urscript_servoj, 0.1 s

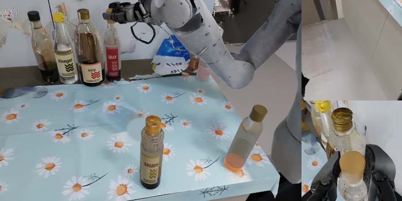R joints -43 -95 87 -100 -126 26 69, 600 -347 265, 76 -59 -26, -61 -79 0, 28. L joints 95 -73 -148 -117 14 -50 -71, 356 451 180, 90 -36 -25, -37 -93 2, 121. Camera 633 402 546, -19 -74 -65, -98 20 6
servoj([-0.7577, -1.6521, 1.5144, -1.7386, -2.1922, 0.4590, 1.2110]) # right
rq_move(196) # right
servoj([1.6567, -1.2726, -2.5871, -2.0420, 0.2513, -0.8644, -1.2407]) # left
rq_move(0) # left

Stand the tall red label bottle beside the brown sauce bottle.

servoj([-0.7664, -1.6104, 1.5671, -1.7407, -2.1283, 0.4285, 1.1796]) # right
rq_move(255) # right
